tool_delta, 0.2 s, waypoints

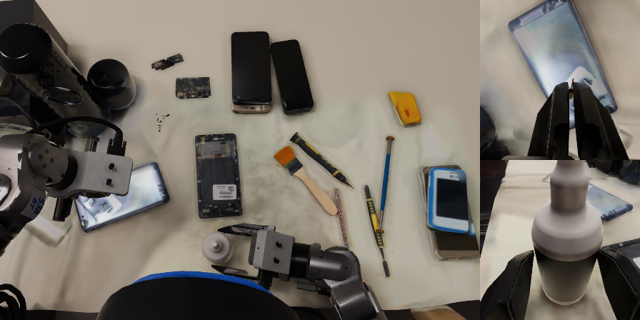R -26 656 44, -95 26 16, 16 1 99, 49. L -201 639 129, 27 96 -3, -9 -1 -100, 3. Camera 703, 0 96 27, 100 0 0

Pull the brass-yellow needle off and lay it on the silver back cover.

R501500500500501500529 L496499528500489498497
